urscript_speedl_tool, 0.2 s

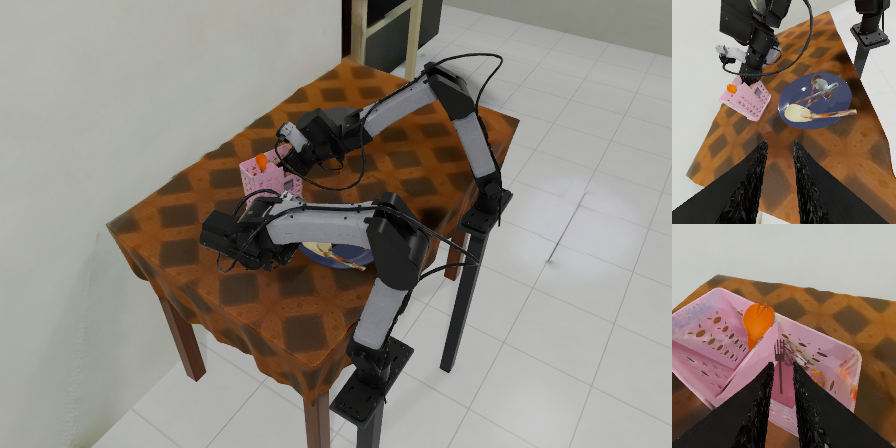R -146 856 1150, -75 57 34, 40 -3 92, 23. L -108 763 802, 22 49 85, 80 40 -44, 29. Camera 983, 0 68 73, 100 0 0

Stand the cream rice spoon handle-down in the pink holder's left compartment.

speedl(in_tool([-0.008, 0.003, -0.098, 0.06, -0.11, -0.03]), a=5) # right
rq_move(189) # right
speedl(in_tool([0.002, 0.016, 0.061, -0.34, -0.16, -0.63]), a=5) # left
rq_move(172) # left
